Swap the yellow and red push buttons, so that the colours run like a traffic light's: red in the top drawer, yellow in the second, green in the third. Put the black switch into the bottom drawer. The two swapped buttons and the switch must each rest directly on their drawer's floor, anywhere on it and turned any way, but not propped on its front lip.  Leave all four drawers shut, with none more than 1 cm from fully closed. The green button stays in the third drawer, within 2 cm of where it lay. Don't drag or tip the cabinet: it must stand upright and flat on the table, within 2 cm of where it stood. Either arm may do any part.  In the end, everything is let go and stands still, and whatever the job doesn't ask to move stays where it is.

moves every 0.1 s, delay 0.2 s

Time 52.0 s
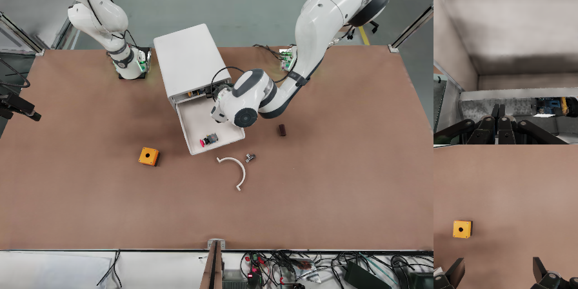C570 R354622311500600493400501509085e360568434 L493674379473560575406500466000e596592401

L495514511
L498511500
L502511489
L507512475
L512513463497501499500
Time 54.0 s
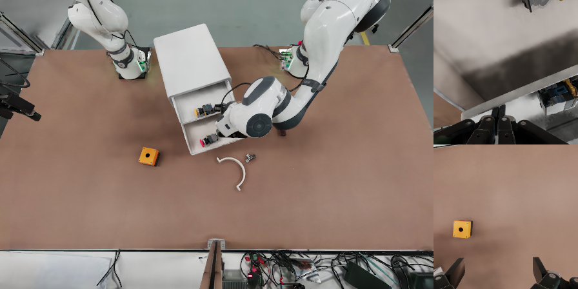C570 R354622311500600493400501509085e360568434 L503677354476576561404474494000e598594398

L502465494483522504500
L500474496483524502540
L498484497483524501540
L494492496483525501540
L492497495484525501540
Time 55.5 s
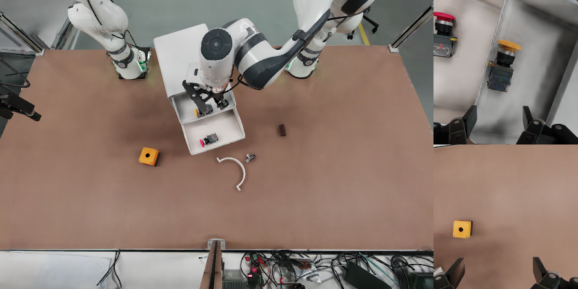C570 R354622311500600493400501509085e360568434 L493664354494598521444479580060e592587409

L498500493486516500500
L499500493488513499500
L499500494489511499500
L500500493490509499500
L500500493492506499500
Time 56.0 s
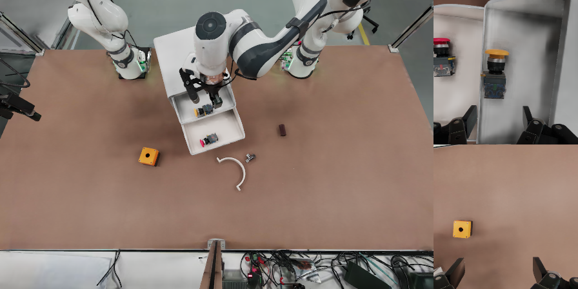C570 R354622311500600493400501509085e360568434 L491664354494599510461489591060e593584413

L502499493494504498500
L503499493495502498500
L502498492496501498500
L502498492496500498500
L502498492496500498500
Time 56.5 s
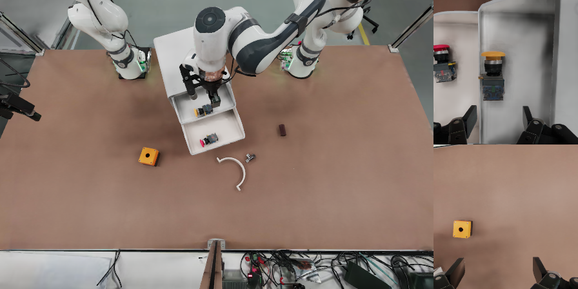C570 R354622311500600493400501509085e360568434 L490665354494600506466493594060e593583415

L501498493497500498500
L499498496
L498498498
L498499499
L498499498
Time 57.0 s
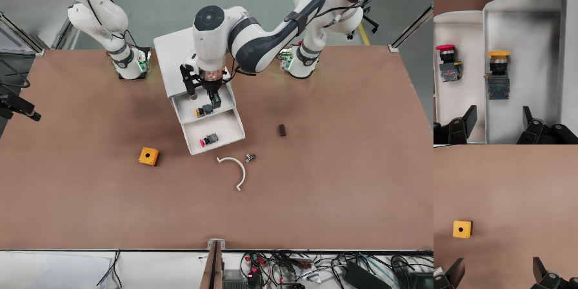C570 R354622311500600493400501509085e360568434 L491664353496600502468496595060e593583415

L499499498
hold
hold
hold
L500502500
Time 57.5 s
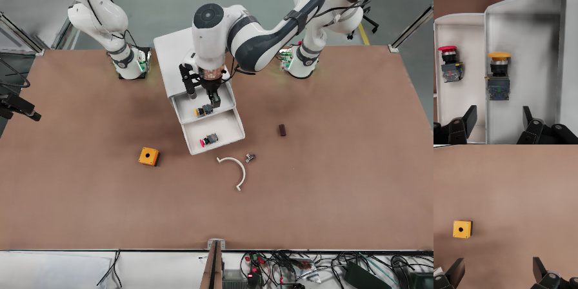C570 R354622311500600493400501509085e360568434 L491664352495600502467497594060e593583415

L499502500
L498502500
L498502500
L498502500
L498502500
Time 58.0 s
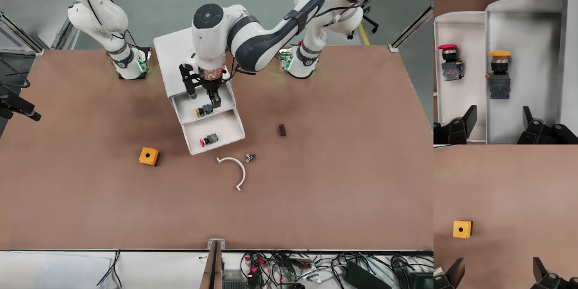C570 R354622311500600493400501509085e360568434 L491664352496600502466497594060e593583415

L499501500
hold
hold
hold
hold
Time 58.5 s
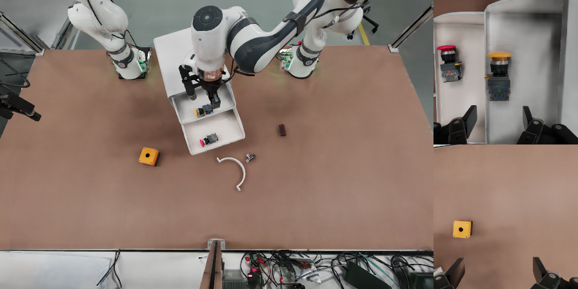C570 R354622311500600493400501509085e360568434 L490664352496600502466496594060e592584414

L495503498
L489507495
L485514493
L483520492
L487525493
L490526494
L494523495
L495519495
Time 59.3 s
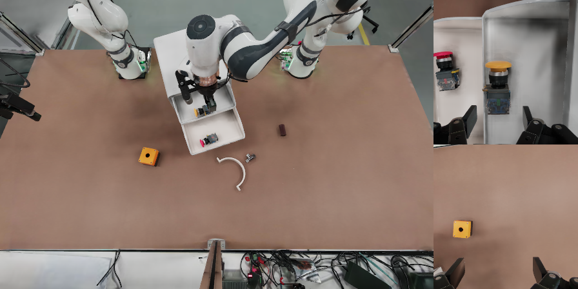C570 R354622311500600493400501509085e360568434 L487670351497600503467496594060e589587411

L497511496
L498505497
L498502497498499502460
L499501498498499502460
L499501498498500502460
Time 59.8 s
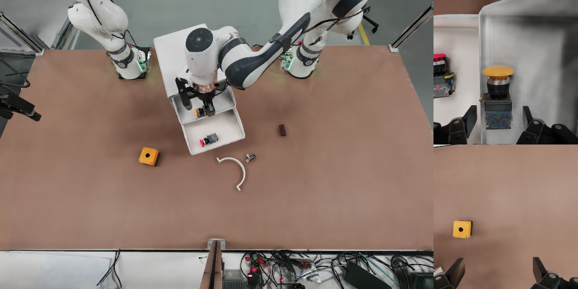C570 R354622311500600493400501509085e360568434 L486675350497600504466495594059e588589409

L501502499498500501460
L502503500499500500464
L502503500499500500464
L502495501499500500464
L502487502
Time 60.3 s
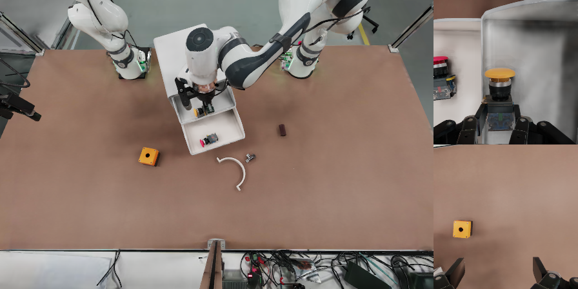C570 R354622311500600493400501509085e360568434 L485675350496600503466495594036e588589409

L502479502
L502472503
L503474503
L503479504
L504486504
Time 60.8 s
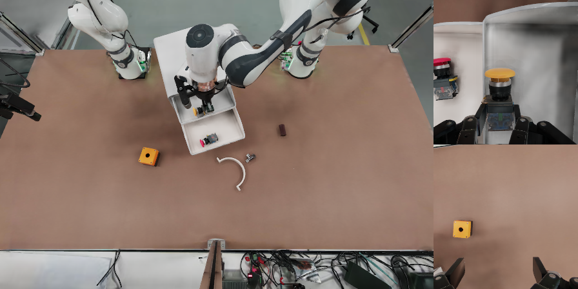C570 R354622311500600493400501509085e360568434 L484673349495600502466497594036e588589410

L504490504
L504492504
L502492504
L500493503
L499495503
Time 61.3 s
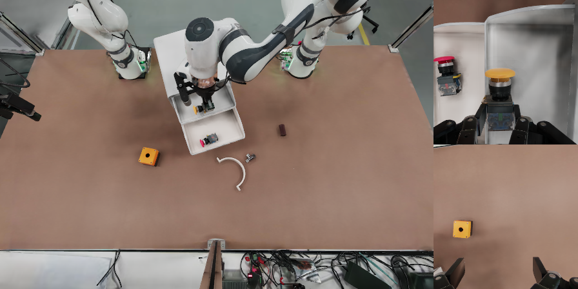C570 R354622311500600493400501509085e360568434 L485670350496600501466497594036e589588411

L499498503
L499500502
L499501502
L499501502
L499501502
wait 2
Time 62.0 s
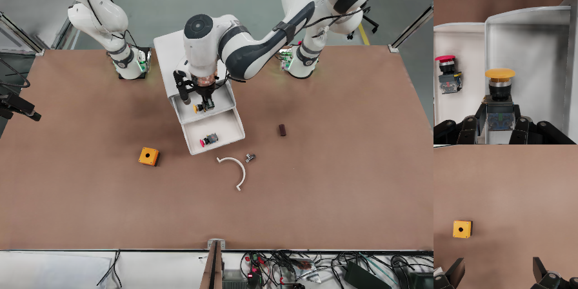C570 R354622311500600493400501509085e360568434 L485668350496600502466497594036e588588411

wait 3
L508501495
L515501490
L527501482
L537501476
L537500478
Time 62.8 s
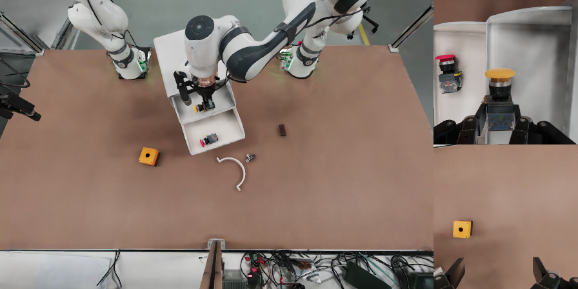C570 R354622311500600493400501509085e360568434 L486668349496600503465496594036e589588411

L541499477
L541498477
L543499476498503501490
L543506475498503501490
L543514475498502501490
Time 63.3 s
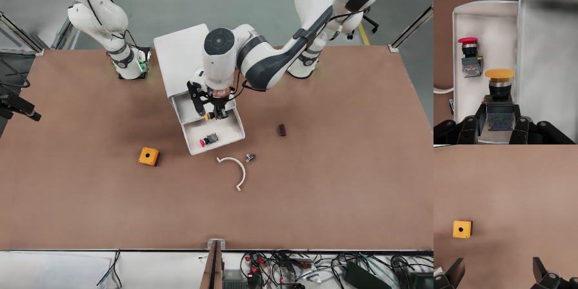C570 R354622311500600493400501509085e360568434 L499668340497600504464495593036e594586409

L539519477498502501490
L528530484498502501490
L518539491498502501490
L510539497498502500490
L505539499498502500490
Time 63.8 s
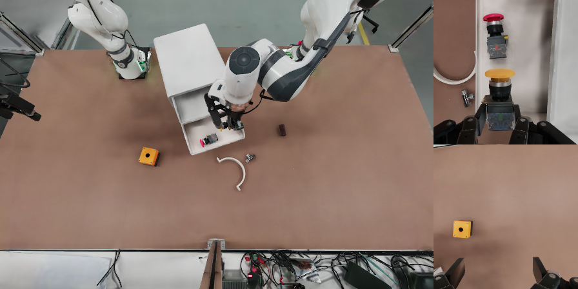C570 R354622311500600493400501509085e360568434 L512674331496600504465495593036e600584409

L502538497498502501490
L501533495497502501490
L501529493497502500490
L501525493497502500490
L501521492497502500490
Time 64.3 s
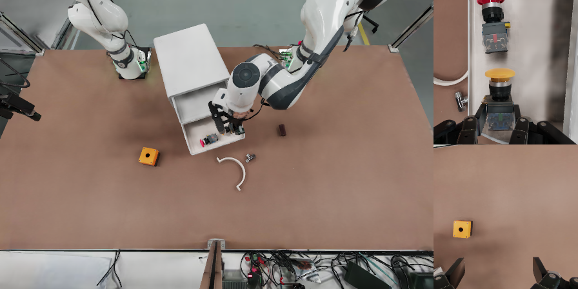C570 R354622311500600493400501509085e360568434 L514685332496600505465494593036e600585407

L500516492496502500490
L500512492496503499490
L501508492496503499518
L501507492496503499518
L501507491496503499518
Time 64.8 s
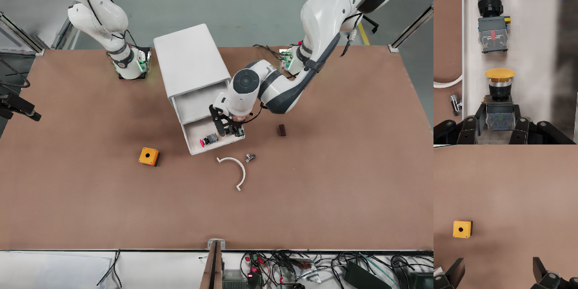C570 R354622311500600493400501509085e360568434 L514691333495600506464493593036e600586406

L501507491496503499512
L501497493497502499500
L500487496
L490471495499499500506
L482457493499496499506
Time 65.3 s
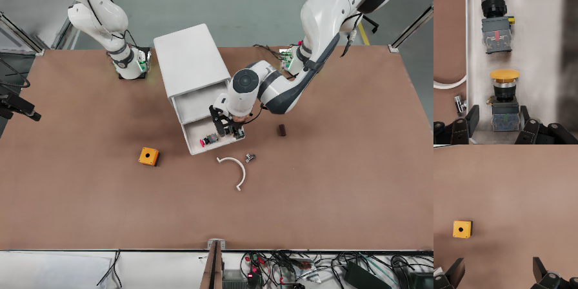C570 R354622311500600493400501509085e360568434 L514691331495600503466495594054e599586406

L473462492500493499505
L470474493500491498500
L470490493501490498500
L473502491502491498500
L477507490502492499500
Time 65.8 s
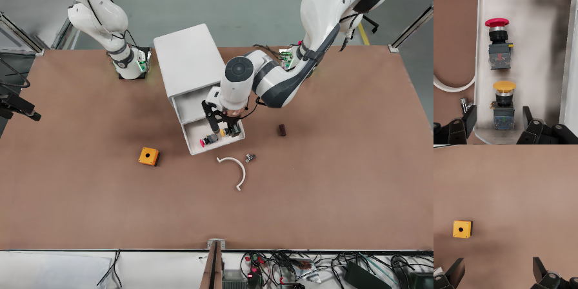C570 R354622311500600493400501509085e360568434 L508681330495600501462497593060e598586407

L483506490502494499500
L487503491502495499500
L490499492501495498500
L490497493501495498500
L490497494501495498500
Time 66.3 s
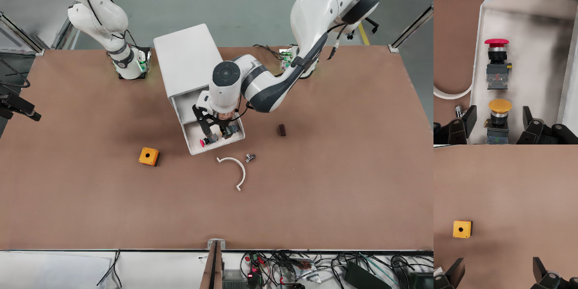C570 R354622311500600493400501509085e360568434 L500683328495600501455496589060e592592403

L489498495501495498500
L491499495501496498500
L493500495501497499500
L496499495501497499500
L499499496501497499500
